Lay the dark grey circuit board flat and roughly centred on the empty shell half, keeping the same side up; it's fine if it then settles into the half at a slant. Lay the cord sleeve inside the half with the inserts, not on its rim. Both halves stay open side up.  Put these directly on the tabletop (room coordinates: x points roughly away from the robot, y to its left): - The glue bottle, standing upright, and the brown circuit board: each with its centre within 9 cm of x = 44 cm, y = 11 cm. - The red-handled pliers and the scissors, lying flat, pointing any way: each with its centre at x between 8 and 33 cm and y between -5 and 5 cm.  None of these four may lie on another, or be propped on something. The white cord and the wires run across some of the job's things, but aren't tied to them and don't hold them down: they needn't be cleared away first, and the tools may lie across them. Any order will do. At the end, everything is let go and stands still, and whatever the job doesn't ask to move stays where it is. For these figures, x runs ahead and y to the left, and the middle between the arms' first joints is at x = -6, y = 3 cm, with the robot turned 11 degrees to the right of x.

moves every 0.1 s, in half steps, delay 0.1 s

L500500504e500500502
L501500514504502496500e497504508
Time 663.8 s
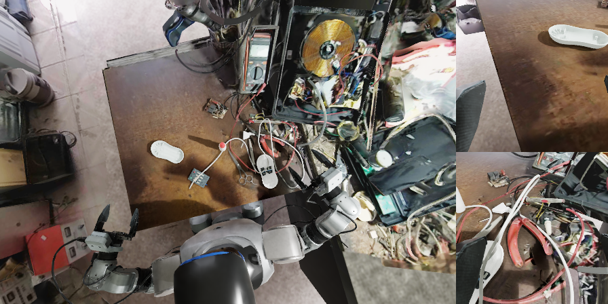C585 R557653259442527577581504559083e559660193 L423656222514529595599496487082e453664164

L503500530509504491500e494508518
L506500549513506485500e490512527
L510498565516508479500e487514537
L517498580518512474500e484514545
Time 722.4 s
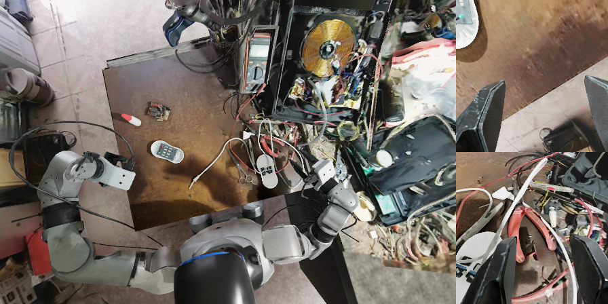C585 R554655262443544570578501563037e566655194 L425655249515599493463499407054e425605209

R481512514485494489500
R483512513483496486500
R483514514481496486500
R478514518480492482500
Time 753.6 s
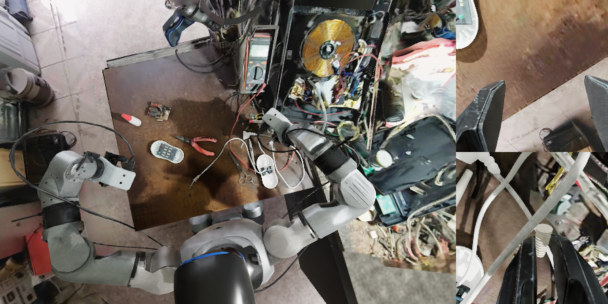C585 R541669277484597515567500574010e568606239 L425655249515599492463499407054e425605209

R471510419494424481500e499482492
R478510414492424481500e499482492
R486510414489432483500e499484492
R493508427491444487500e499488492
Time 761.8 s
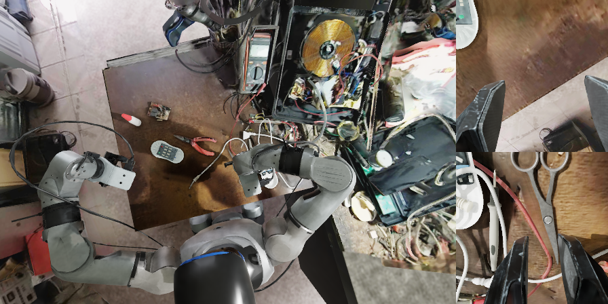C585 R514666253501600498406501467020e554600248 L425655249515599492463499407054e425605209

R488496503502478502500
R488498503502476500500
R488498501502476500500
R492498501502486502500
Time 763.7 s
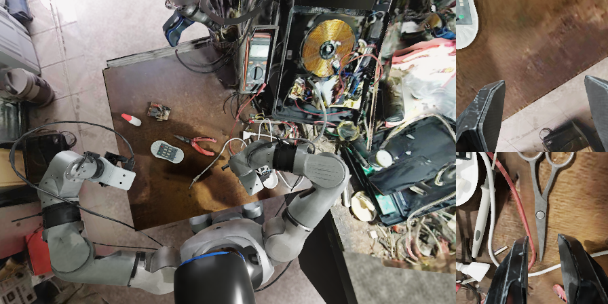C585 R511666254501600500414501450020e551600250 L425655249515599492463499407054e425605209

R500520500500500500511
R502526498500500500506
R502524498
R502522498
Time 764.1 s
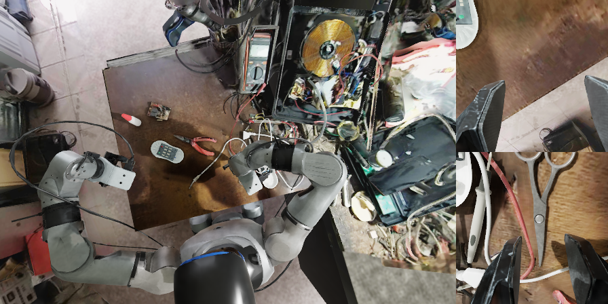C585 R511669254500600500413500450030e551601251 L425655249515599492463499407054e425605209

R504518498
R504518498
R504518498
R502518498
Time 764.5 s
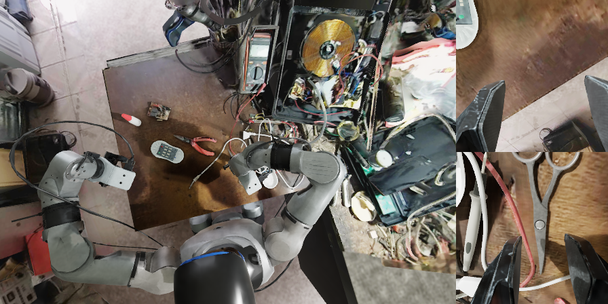C585 R511672253500600500413500450030e550603252 L425655249515599492463499407054e425605209

R504516498
R504514498
R504514498
R502514496
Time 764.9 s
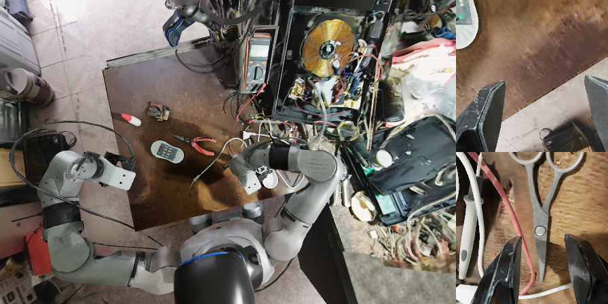C585 R511674253500600500413500450030e550604252 L425655249515599492463499407054e425605209

R504514498
R504512498
R504512498
R502512496
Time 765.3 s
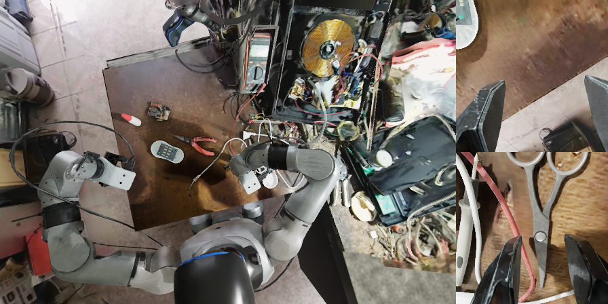C585 R511676253500600499413500450030e550605253 L425655249515599492463499407054e425605209

R504514496
R504514498
R504514498
R502510498
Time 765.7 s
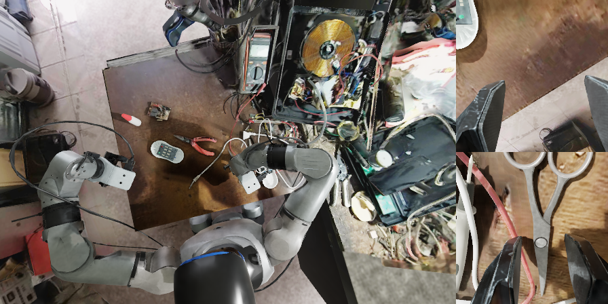C585 R511678253500600499413500450030e549607253 L425655249515599492463499407054e425605209

R504508498
R504508498
R504508498
R504508498
R504508498
R502508498
R504508498
R504508498
R504508498
R504508498
R504508498
R504508498
R504508498
R504508498500500498470
R502508498500500498470
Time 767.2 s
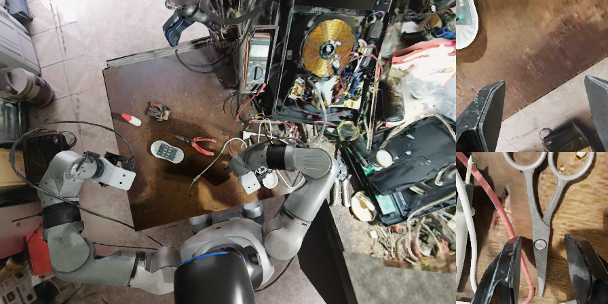C585 R511678253500600500414500450023e549607253 L425655249515599492463499407054e425605209

R504506496498500498484
R505506494498500498490
R505508494498500498489
R505508494498500498489
R505496494
R503484494
R501472494
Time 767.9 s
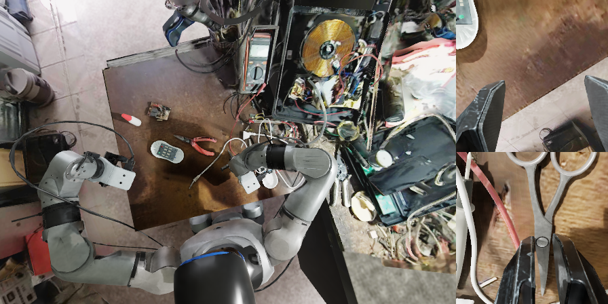C585 R511678254500600501414501450012e549606253 L425655249515599492463499407054e425605209

R501466492
R499464492
R499466494
R499478494
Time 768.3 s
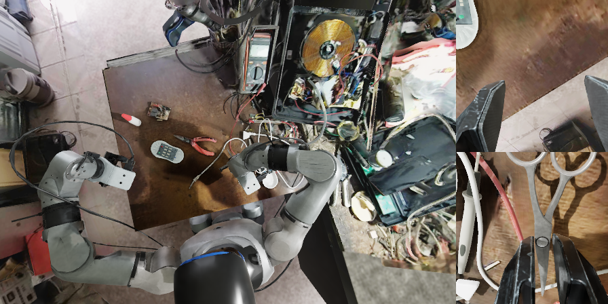C585 R510672254500600501414501450012e549603252 L425655249515599492463499407054e425605209

R501490494
R502496496
R502498498
hold
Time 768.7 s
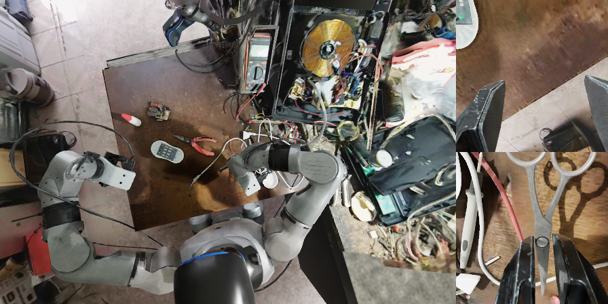C585 R510671253501600501414501450012e549602252 L425655249515599492463499407054e425605209

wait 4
R489498493
R477498490
R469498487
R467498487
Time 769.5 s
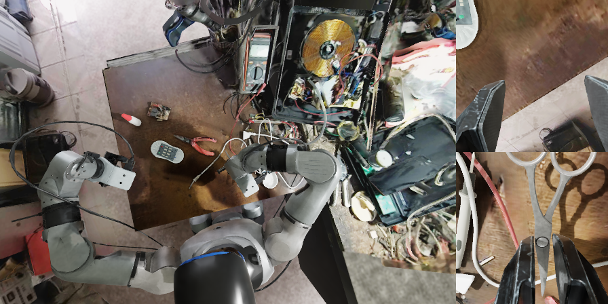C585 R508670252501600500414501449012e548602252 L425655249515599492463499407054e425605209

R469498487
R467500487
R467500487
R467500489
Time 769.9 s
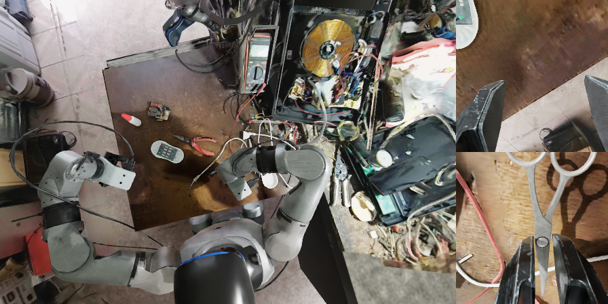C585 R504670249501600500414501449012e543602254 L425655249515599492463499407054e425605209

R467500491
R467502491
R467502491
R469502491500500502490
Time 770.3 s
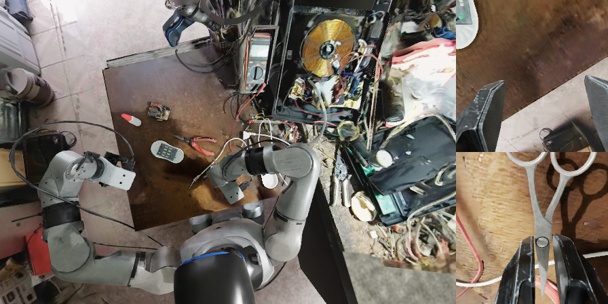C585 R497671247501600500414501448012e537602255 L425655249515599492463499407054e425605209

R468502493
R470502493
R472502493
R476500496
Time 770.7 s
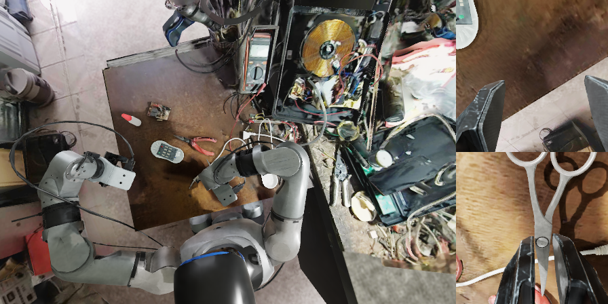C585 R493671245501600499415500448012e532603255 L425655249515599492463499407054e425605209

R478500496
R484504499
R488510499
R492512501
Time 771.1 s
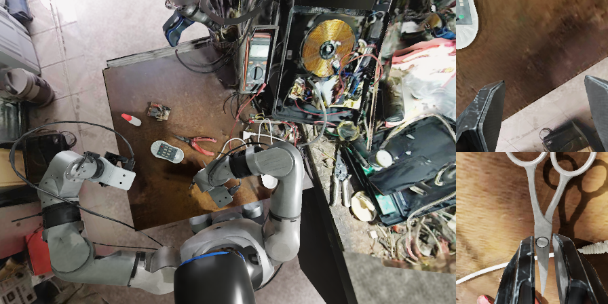C585 R490672244501600499415500448012e529604255 L425655249515599492463499407054e425605209

R494514501
R494514503
R496514502
R496514502
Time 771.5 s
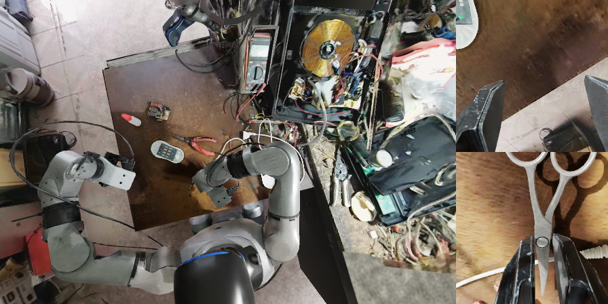C585 R489674243501600499414500449012e527605256 L425655249515599492463499407054e425605209

R496514502
R496514502
R496512504
R496512504
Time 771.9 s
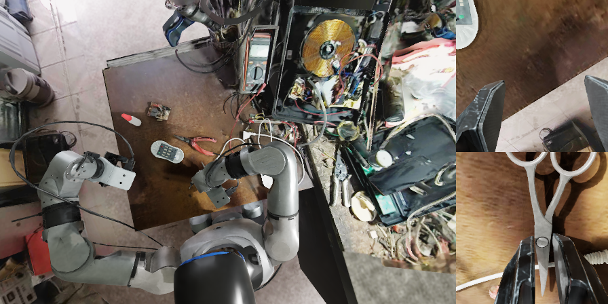C585 R488676243501600499414500449012e526606256 L425655249515599492463499407054e425605209

R496512502
R496514502
R496514502
R498510504
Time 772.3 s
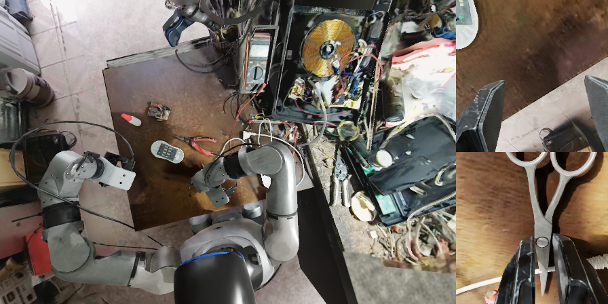C585 R488677242501600499414500449012e525607256 L425655249515599492463499407054e425605209

R500506504
R500506502
R500506502
R500506502
R502506502
R502504502
R502504502
R502504502
R502504502
R502504502
R502504502
R502504502
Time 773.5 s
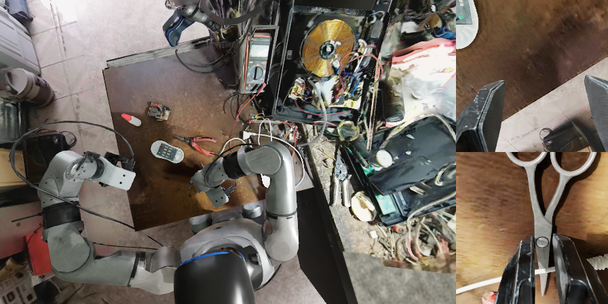C585 R487678243500600499414500449012e525608256 L425655249515599492463499407054e425605209

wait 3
R502504500500500498526
R502504500500500498526
R502504500502500498520
R508504503
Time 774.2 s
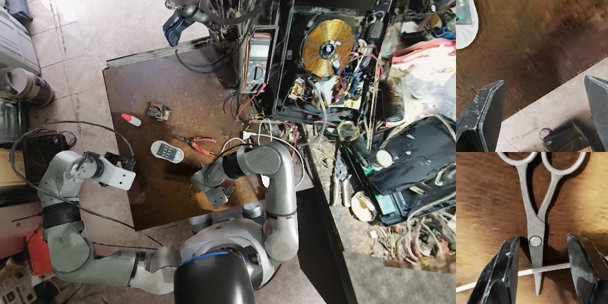C585 R486678242498600498414498448034e525608256 L425655249515599492463499407054e425605209

R508504503
R508504503
R508504503
R508492503
R508480503
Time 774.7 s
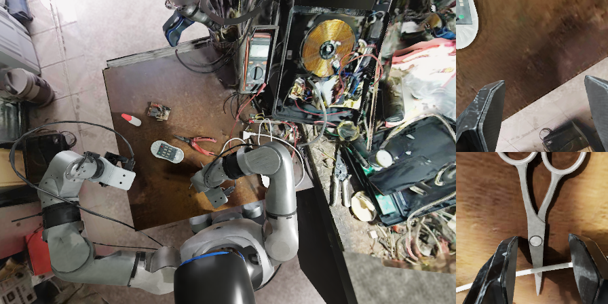C585 R486678243499600499414499449036e525607256 L425655249515599492463499407054e425605209

R504468500
R498462496
R497460494
R498460496
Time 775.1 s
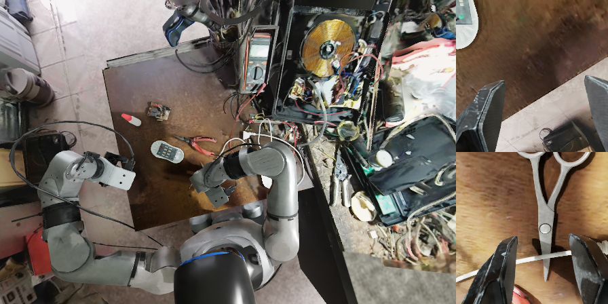C585 R487674244501600501414501449036e526605255 L425655249515599492463499407054e425605209

R496460496
R496460496
R497460494
R496460496
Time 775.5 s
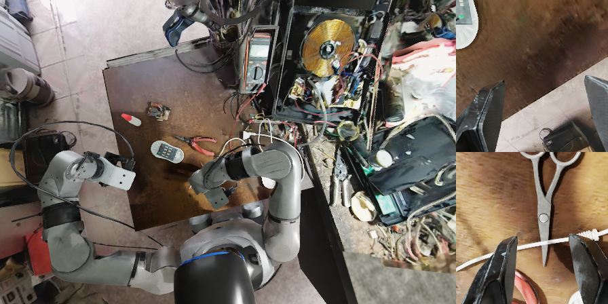C585 R488669244501600501414501449036e527602255 L425655249515599492463499407054e425605209

R496460496
R496460496
R494458497
R494458497
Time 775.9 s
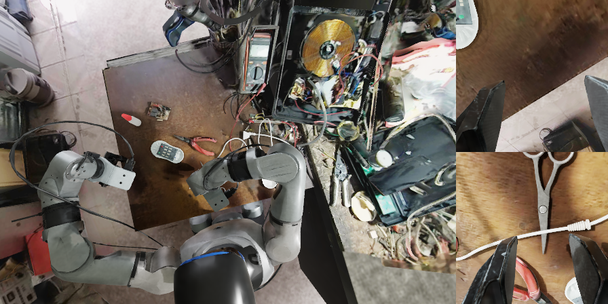C585 R488663243501600501414502449036e529598253 L425655249515599492463499407054e425605209

R494462497
R496474498
R496486498
R496492498
